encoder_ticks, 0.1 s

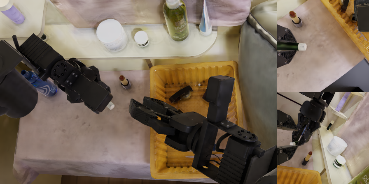R joints -3 -69 50 -128 -93 0 -1, 337 -51 151, 49 79 -37, 34 -56 -75, 35. L joints -48 38 -73 -110 -28 28 -80, 374 69 65, -5 -16 -99, -81 59 -6, 18. Camera 144 -202 866, 29 21 -93, 6 -98 -20
2011,1268,2615,586,992,2048,2037,35,1506,2485,1217,802,1725,2371,1135,18

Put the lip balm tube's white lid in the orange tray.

1993,1292,2612,599,926,2085,2030,36,1521,2492,1259,777,1765,2398,1148,12
